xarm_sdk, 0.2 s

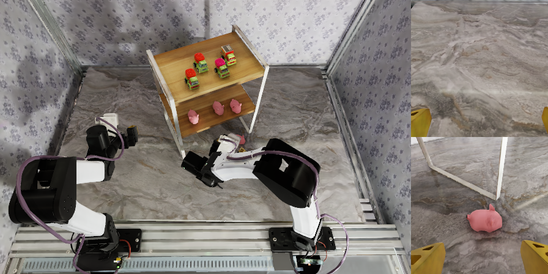R 306 -97 62, 81 -45 -38, -49 -87 -1, 60. L 380 321 69, 89 3 -45, 4 -100 2, 93. Camera -112 -4 852, 50 0 -86, -1 -100 -1
right.set_servo_cartesian([306.2, -97.2, 62.0, -178.3, -67.7, -30.6])
right.set_gripper_position(551)
left.set_servo_cartesian([379.5, 321.0, 69.0, 177.7, -63.0, 4.2])
left.set_gripper_position(850)

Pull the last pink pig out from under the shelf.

right.set_servo_cartesian([305.6, -98.5, 63.2, -181.9, -67.8, -27.5])
right.set_gripper_position(557)
left.set_servo_cartesian([379.6, 320.9, 69.2, 177.6, -63.0, 4.3])
